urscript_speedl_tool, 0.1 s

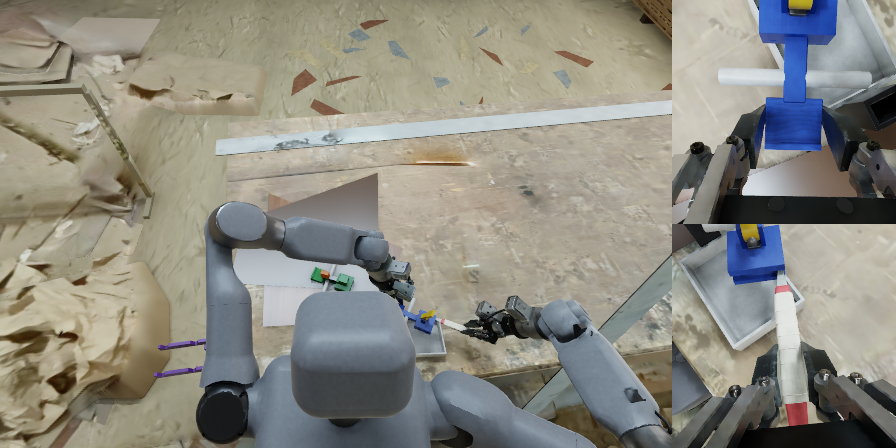R 402 1050 365, -46 86 23, 45 0 90, 20. L 219 1072 429, 39 90 -19, -44 0 -90, 46. Camera 1141, 2 82 57, 100 -2 0

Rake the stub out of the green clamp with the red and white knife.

speedl(in_tool([0.025, 0.003, 0.018, 0.00, 0.00, 0.00]), a=5) # right
rq_move(255) # right
speedl(in_tool([0.000, 0.000, 0.000, 0.00, 0.00, 0.00]), a=5) # left
rq_move(255) # left
